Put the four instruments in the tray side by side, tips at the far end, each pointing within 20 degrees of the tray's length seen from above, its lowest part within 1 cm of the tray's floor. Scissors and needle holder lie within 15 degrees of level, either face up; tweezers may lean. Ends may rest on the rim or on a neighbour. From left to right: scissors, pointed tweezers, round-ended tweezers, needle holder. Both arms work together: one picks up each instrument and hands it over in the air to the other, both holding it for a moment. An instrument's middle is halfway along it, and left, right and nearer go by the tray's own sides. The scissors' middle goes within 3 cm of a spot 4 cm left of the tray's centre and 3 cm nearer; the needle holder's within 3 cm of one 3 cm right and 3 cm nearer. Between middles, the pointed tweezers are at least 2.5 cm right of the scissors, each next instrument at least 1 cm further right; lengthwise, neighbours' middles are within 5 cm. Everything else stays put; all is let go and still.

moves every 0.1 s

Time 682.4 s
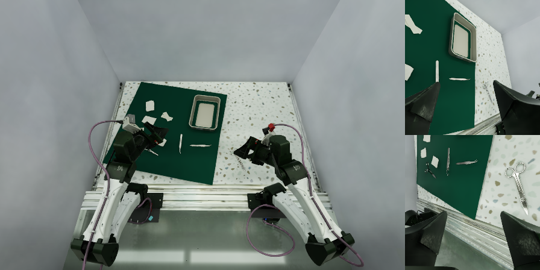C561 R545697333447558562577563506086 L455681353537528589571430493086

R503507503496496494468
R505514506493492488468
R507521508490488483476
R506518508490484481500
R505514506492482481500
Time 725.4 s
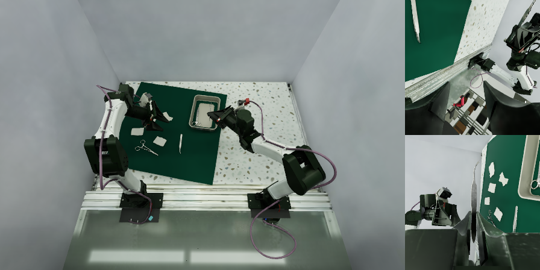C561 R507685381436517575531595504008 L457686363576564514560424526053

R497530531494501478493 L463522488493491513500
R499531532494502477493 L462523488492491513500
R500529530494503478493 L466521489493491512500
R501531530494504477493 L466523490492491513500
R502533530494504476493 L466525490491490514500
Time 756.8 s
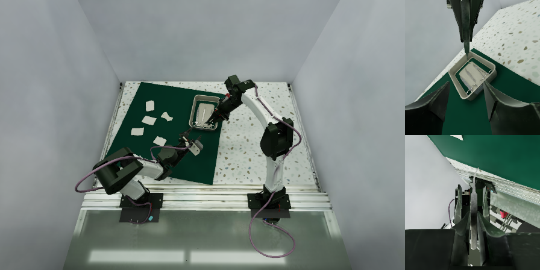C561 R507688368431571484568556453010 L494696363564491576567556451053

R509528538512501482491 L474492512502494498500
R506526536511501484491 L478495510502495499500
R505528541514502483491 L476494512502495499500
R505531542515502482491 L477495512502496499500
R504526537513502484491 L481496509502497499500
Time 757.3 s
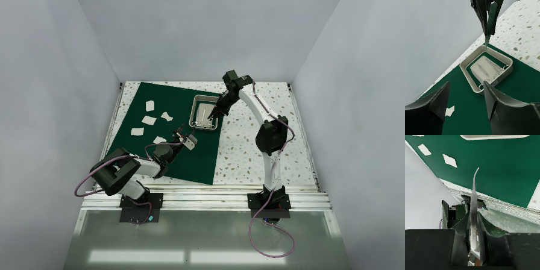C561 R509694380443582496576551459010 L484696370556490582572556458053

R501528542515501483491 L479496511501495499500
R500531542516501481491 L480495511502496499500
R499526535514501484491 L485494509502497499500
R500529536515501482491 L481495512502495499500
R501530539517501481491 L483494512502495498500
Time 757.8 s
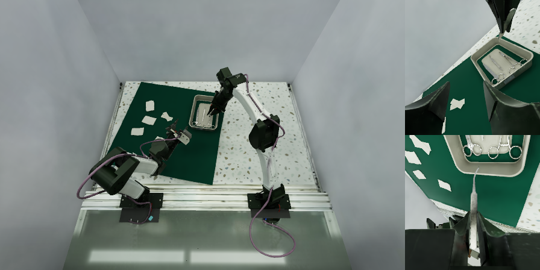C561 R508701390457590509584543467010 L476696375548490587575556465053

R499530547521501479491 L481494514502494498500
R498533548522500477491 L479494517502492498500
R499533546523501476491 L482494517502492498500
R500531544524501476491 L483491517502491498500
R503529539524501476491 L489488514504493498500
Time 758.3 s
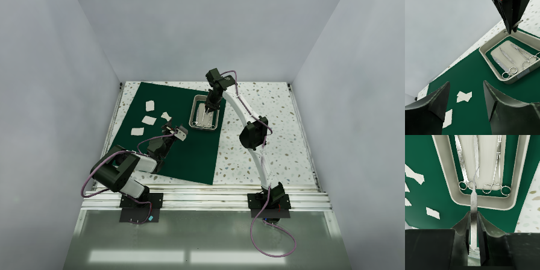C561 R506710402477593528593529478010 L469698379540492591577556471053

R502526541526501476491 L493486511504495498500
R502528539526501476491 L498489507503497498500
R502522537528501477491 L499489506503498498500
R502518534529501477491 L499488505504499498500
R502508532531500479491 L500489505503499498500
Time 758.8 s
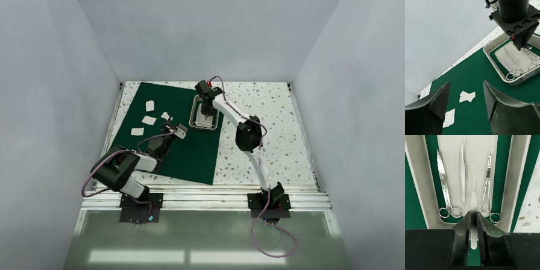C561 R507727406502590543599504487010 L468697381538491592578556473053

R500486532529501486491 L500490504503499498500
R498476532525502494491 L500492503
R498473531521504499491 L500496501
R501480525516505500491 L500498500
R502485519512505499491
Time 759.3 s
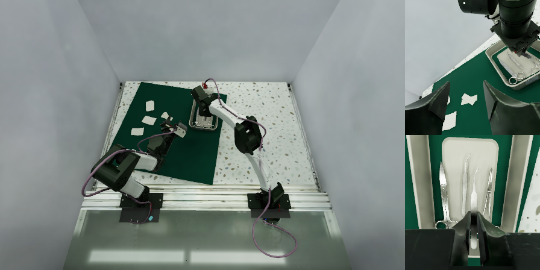C561 R506728409507582556600498491010 L468695382537489592579555475053

R503489517511504499491
R503491516510504500491
R503495515510504500491
R502493515509504500491
R501487516510504501491
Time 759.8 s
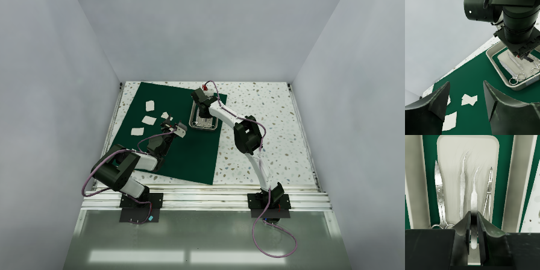C561 R506732409508582556600497491010 L467695382537488592580555475053

R500483517510504501491
R501483516510504501491
R501483514509504500491
R502484514509504500491
R502483514509504500491
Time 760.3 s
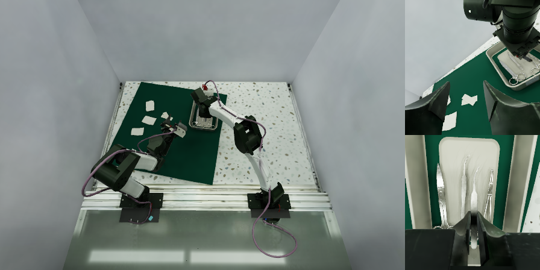C561 R506731410508581558599497490010 L467695382537488592580555475053

R502484513508504500491
R501486510507503500491
R500489507505502500491
R499493504503501501491
R500497502
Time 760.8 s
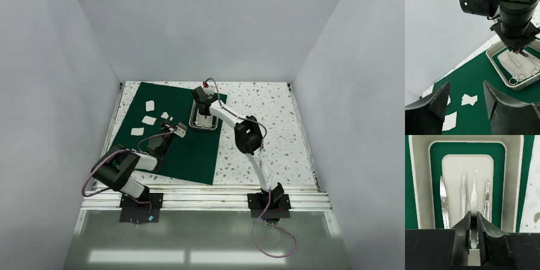C561 R507727414510576564599498487010 L467695382537488592580555475053

hold
R499502499
R499503498
R499502498
R500503498
R500502498
R500502498
R499502498
R499502498
R500509502499501500491
R500515506
R500520506
R498525505
R498529504
R499534502
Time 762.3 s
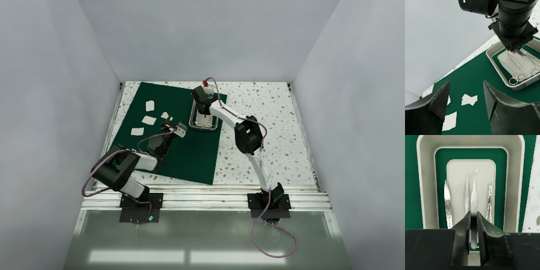C561 R506727415509575566599500487010 L467695382537488592580555475053

R501537500496501498491
R501537499496501498491
R501535499496501498491
R501534499496501498491
R502533499496501498514
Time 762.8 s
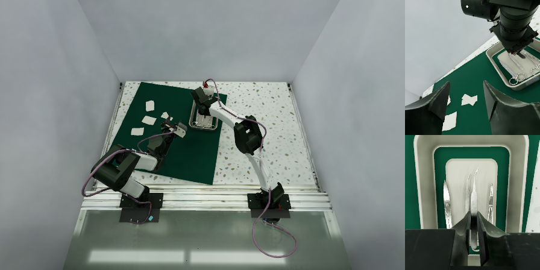C561 R505729415509575566599500487010 L467695382537488592580555475053

R502533498496501498507
R502532498496501498506
R502532497495501498500
R502530498495501498500
R502530498495501498500
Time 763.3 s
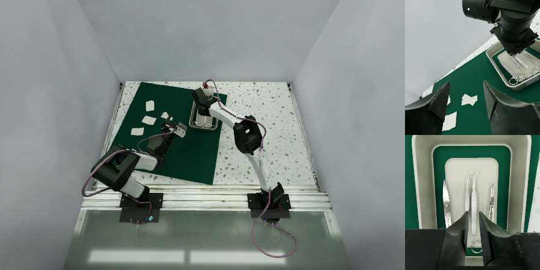C561 R505731415509575565599500487017 L467695382537488592580555475053

R502527498496500498500
R501507499
R501487500
R504470495
R507452491
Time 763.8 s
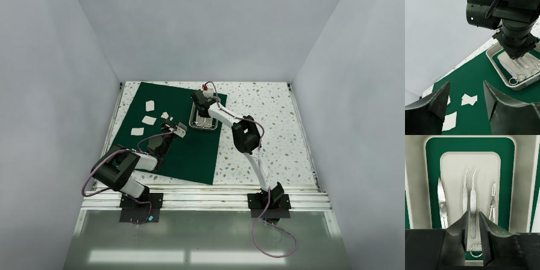C561 R506734414510577563599498487017 L467695382537488592580555475053

R513438481499500500538
R518425473500500500538
R514428478503500502529
R510442484503501502500
R506466490
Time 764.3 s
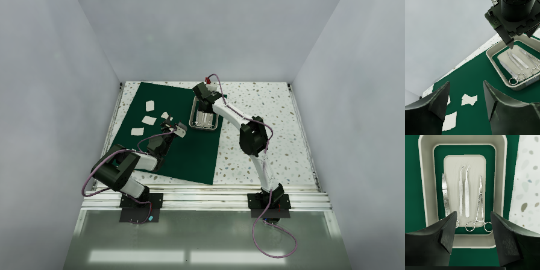C561 R509717410509577564599500487054 L467695382537488592580555475053

R506487491
R505491492
R503490494
R502490496
R502489499
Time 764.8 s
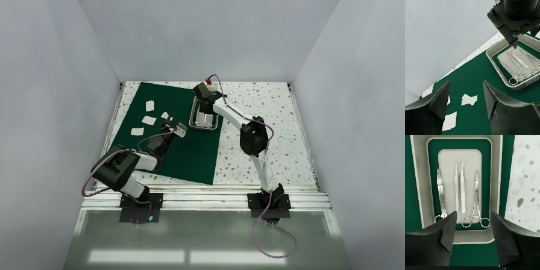C561 R510717408511579561599497486054 L467695382537488592580555475053

R501488501
R500487502503500501500
R500487502504500501500
R500488503504500501500
R500491503503500501500
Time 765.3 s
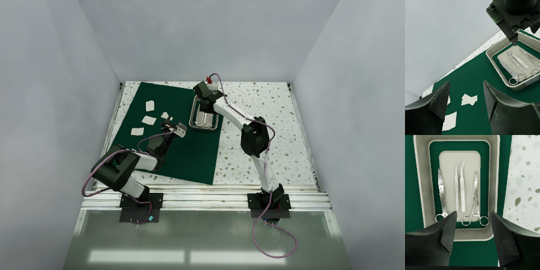C561 R511714407511577562599498486054 L467695382537488592580555475053

R500498503
R500505502
R499507501
R499507501
R500508500
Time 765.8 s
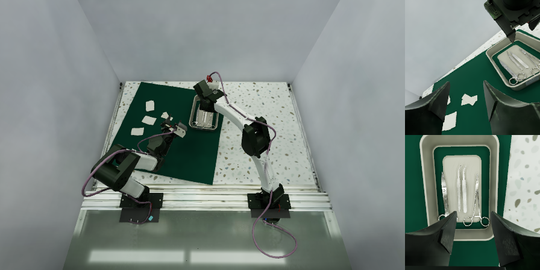C561 R510712408510576564599499486054 L467695382537488592580555475053

R501508499
R501508499
R501507498
R500506499
R500506499
R501505499
R501505500
R501505500
R500504500
R500504500
R499504499
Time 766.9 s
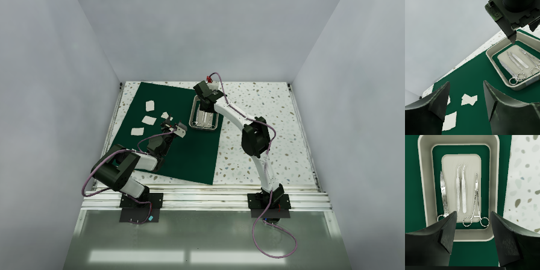C561 R510713408510577563599499486054 L467695382537488592580555475053

R500503500
hold
hold
hold
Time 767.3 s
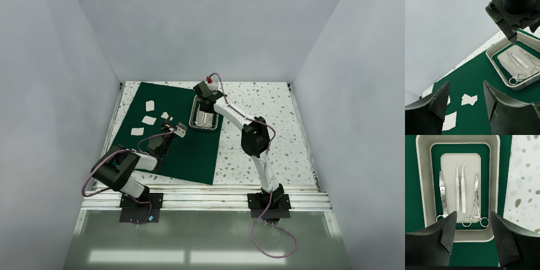C561 R511714408510577563599498486054 L467695382537488592580555475053

done
